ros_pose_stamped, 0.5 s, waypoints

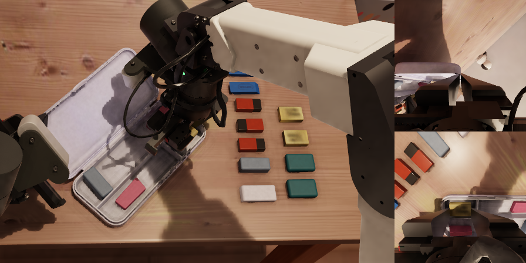R 322 -98 23, 1 0 -100, -74 67 0, 36. L 311 98 74, 84 -28 -46, 53 57 63, 2. Camera -22 4 696, 45 -16 -88, -6 -99 15
right_pose: {position: {x: 0.3222, y: -0.0977, z: 0.0227}, orientation: {x: -0.407, y: 0.913, z: -0.001, w: 0.003}}
right_gripper: {position: 0.0365}
left_pose: {position: {x: 0.3114, y: 0.0980, z: 0.0738}, orientation: {x: 0.449, y: 0.725, z: 0.119, w: 0.508}}
left_gripper: {position: 0.0021}

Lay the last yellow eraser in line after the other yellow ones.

right_pose: {position: {x: 0.3222, y: -0.0977, z: 0.0487}, orientation: {x: -0.410, y: 0.912, z: -0.001, w: 0.002}}
right_gripper: {position: 0.0282}
left_pose: {position: {x: 0.3116, y: 0.0982, z: 0.0738}, orientation: {x: 0.449, y: 0.724, z: 0.117, w: 0.510}}
left_gripper: {position: 0.0000}
